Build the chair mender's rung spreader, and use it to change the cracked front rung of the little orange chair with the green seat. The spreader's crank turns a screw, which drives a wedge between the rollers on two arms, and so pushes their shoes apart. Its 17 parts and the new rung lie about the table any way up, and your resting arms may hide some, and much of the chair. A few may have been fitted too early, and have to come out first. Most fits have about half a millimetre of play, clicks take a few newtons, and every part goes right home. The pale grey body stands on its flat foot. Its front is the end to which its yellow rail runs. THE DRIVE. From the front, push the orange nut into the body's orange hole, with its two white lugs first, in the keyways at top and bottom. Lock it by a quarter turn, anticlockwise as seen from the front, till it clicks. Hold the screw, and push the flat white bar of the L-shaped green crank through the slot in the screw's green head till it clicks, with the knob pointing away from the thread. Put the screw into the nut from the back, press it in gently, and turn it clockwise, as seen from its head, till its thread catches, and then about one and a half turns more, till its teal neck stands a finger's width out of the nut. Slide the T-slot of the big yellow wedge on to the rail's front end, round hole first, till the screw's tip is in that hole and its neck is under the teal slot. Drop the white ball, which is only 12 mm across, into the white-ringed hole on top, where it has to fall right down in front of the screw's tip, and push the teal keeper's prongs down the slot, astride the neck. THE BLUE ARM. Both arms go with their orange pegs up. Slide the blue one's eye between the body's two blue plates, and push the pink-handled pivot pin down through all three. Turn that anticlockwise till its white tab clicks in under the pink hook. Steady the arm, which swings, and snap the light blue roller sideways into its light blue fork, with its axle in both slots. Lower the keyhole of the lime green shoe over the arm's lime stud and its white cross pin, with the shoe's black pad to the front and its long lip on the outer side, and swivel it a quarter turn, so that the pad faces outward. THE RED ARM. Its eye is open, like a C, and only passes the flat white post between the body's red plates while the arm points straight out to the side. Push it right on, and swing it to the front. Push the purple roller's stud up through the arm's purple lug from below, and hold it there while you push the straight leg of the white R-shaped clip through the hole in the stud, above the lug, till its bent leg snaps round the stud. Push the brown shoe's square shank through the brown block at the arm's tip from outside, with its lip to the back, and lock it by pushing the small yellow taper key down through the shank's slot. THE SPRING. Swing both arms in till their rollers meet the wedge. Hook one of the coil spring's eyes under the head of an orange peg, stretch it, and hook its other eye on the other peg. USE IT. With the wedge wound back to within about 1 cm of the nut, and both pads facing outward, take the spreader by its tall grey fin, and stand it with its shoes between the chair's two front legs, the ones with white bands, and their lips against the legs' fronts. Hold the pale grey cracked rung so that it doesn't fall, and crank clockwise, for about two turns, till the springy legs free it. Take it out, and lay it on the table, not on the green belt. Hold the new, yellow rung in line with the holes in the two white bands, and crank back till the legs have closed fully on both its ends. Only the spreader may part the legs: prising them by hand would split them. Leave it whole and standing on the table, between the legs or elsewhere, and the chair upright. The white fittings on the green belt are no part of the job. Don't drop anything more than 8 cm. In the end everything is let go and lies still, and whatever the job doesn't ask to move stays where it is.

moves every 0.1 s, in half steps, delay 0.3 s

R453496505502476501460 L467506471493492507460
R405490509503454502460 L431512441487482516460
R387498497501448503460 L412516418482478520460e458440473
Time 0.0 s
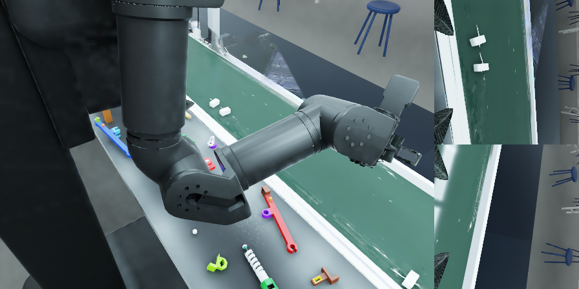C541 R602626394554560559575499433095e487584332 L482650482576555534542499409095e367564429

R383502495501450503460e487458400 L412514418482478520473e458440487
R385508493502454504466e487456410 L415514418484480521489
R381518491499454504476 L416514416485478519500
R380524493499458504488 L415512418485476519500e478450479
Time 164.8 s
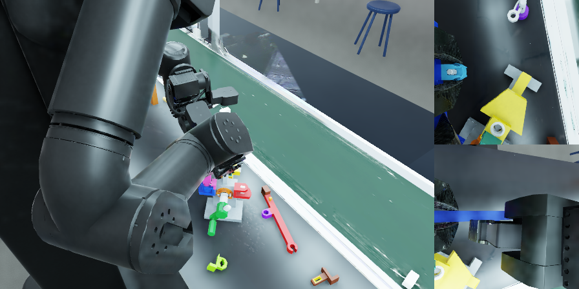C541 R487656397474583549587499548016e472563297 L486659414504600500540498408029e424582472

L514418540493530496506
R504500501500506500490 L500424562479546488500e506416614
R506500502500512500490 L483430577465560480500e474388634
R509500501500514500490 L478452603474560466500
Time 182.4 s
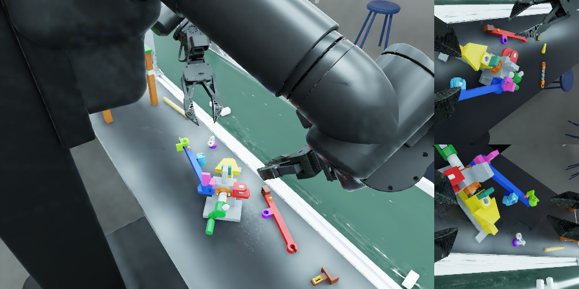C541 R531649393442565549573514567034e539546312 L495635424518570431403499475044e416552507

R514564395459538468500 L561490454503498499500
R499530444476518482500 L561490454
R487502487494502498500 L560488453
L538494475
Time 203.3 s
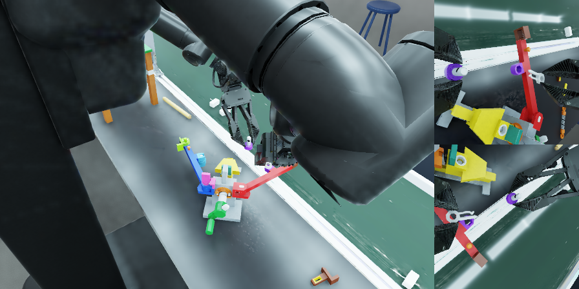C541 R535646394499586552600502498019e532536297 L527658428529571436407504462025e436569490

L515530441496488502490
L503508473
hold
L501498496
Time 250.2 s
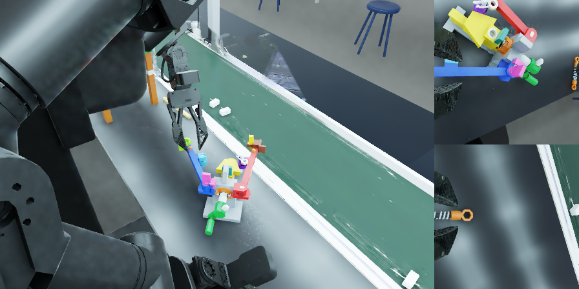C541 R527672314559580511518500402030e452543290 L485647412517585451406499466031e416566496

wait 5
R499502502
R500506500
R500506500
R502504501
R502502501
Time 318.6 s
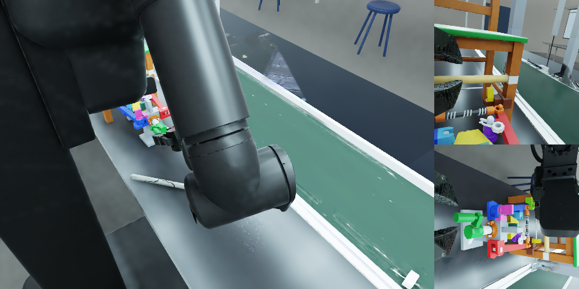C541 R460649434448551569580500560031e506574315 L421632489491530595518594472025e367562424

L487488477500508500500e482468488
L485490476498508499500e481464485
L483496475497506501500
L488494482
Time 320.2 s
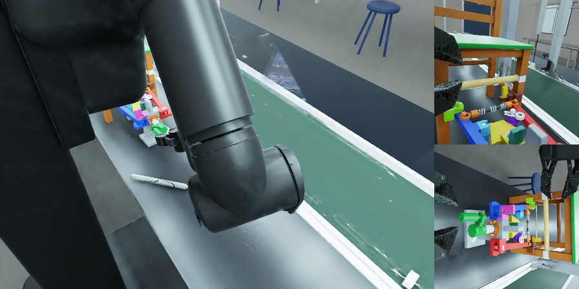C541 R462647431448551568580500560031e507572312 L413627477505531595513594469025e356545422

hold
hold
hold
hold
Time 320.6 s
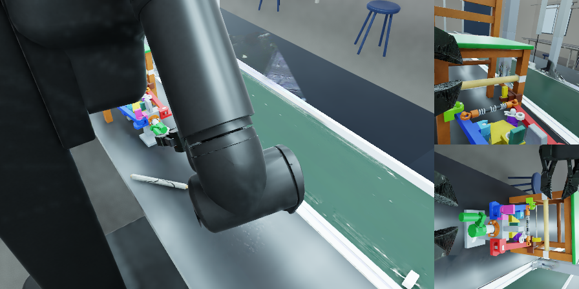C541 R462647431448551568580500560031e507572312 L412627477505531595513594469025e356545422

hold
hold
hold
hold
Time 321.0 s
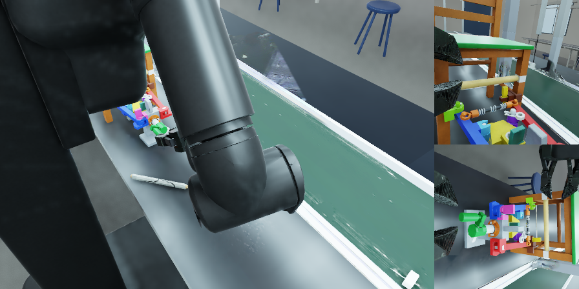C541 R462647431448551568580500560031e507572312 L412627477505531595513594469025e356545422

done
